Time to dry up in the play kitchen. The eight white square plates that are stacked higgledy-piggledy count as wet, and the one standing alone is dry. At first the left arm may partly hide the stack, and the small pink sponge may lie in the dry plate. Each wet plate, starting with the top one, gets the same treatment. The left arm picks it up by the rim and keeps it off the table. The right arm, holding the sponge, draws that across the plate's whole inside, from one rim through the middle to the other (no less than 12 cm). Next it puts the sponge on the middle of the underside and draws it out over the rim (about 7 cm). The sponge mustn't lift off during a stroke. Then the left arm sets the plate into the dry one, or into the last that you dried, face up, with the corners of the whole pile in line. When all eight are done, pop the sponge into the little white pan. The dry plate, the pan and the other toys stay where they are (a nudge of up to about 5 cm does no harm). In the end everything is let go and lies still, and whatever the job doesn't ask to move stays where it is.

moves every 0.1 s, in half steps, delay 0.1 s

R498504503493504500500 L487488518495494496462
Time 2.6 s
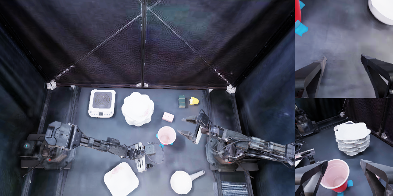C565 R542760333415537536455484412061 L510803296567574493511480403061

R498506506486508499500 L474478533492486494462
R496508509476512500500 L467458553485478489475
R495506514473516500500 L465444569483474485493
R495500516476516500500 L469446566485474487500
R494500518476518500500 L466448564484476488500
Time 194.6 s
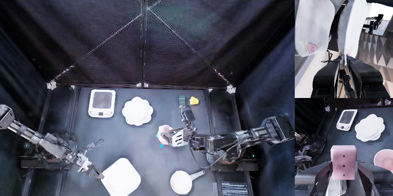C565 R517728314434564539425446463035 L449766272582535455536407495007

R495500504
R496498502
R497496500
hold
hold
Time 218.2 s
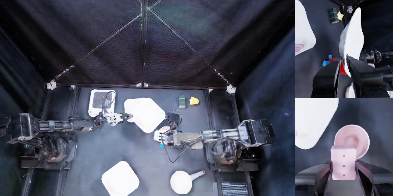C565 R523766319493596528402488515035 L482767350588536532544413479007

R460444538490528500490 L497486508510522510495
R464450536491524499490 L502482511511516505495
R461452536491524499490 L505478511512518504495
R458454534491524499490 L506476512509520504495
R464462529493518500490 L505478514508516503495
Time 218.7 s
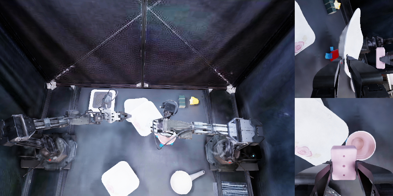C565 R515755327499597523406491533035 L481765349590540519544416469007

R465480524494512501490 L504478515508516503495
R463492520494508501490 L505478511506516502495
R466498520497506500490 L503478512506516502495
R471500519 L505480514506512502495
R480498510 L507486515502506501495
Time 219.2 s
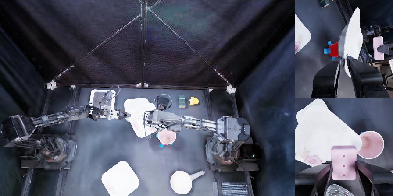C565 R507752332501598520409493541035 L480761348590542507541419459007

R484498508 L507488515500504500495
R485500507 L505488516500502500495
R486500509 L506488519500502500495
R486500509 L504488518499502502495
R486500509 L505488521499502502495
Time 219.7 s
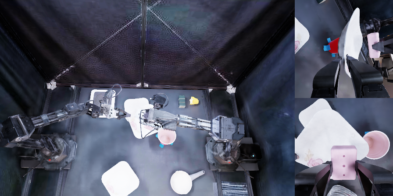C565 R504753334502598520409493542035 L480760347590544501540420454007

R487500508 L505490521500502500495
R492498504 L506492519
R496496502 L509494519
R500494500 L510496517497494498495
R500494500 L509496519497494498495
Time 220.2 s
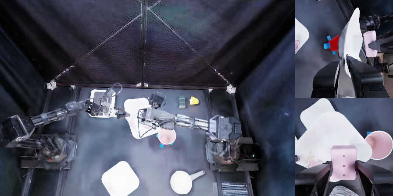C565 R502754335502598520409493542035 L479759347589545498539421452007

R500494500 L509496519497494498495
R500492500 L508500516498494499495
R500496500 L506502512
R500496500 L504502505
R499496502
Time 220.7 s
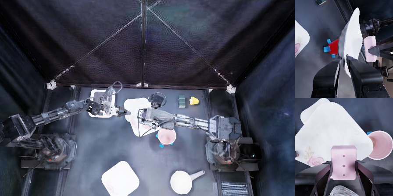C565 R502754335502598520409493541035 L480758350590544501539421454007

R502494501
hold
hold
hold
hold
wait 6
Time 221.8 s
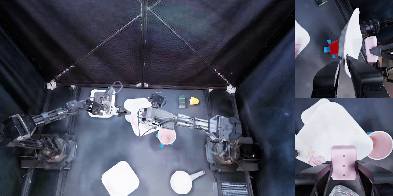C565 R502753335501598520409492541035 L480758350590544501540421454007

hold
R486516485495498506490
R470530470492494514490
R461540459491490519490
R459544451490488520490
R452542443488492516490
R446542441487494511490
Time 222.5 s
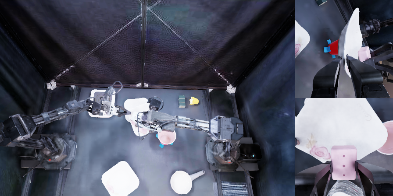C565 R495759330489598514409484537035 L480758350590544501540421454007

R459542458493496507490
R469540475497496508490
R489534502503496510490
R504532518507496507490
R516520536514498505490
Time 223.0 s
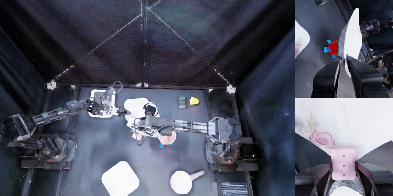C565 R489765325481597511409478535035 L480758350590544501540421454007

R522510551517500500490
R527510562525504496490
R529512568529506494490
R526510566535508493490
R526506566539510491490
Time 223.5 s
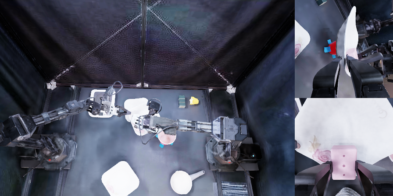C565 R493766335480594527409472532035 L480758350590544501540421454007

R529502563543510489490
R526496553543510489490
R526486546543508489490
R529478548541508491490
R531472550539508491490
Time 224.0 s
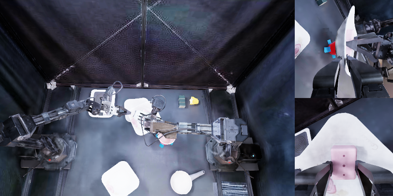C565 R499764348489583555411467530035 L480758350590544501540421454007

R531470552536508491490
R536464556530508492490
R539462558525508493490
R541456559519508494490
R541454559516506495490
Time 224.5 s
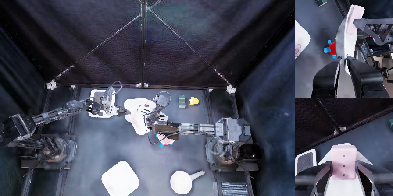C565 R505756358494569572411464527035 L480758350590544501540421454007

R551460545525496496490 L499498492495504496495
R560468529536488499490 L498494486493506493495
R563472516542484501490 L495488479489508487495
R559474501544482500490 L489490475486508485495
R549472484546480499490 L486488472483508483495
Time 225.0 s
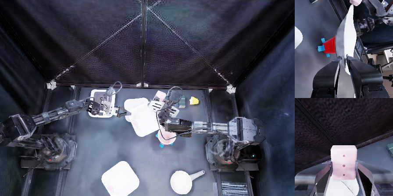C565 R518746367491551585411458516035 L481756347592539495533417456007

R542472466546476499490 L483484475481508481495
R531476454545476496490 L480482476481508479495
R527480446544478497490 L482482474479508478495
R520486435546478499490 L483482475479508478495
R515490429547478497490 L483482473478508479495
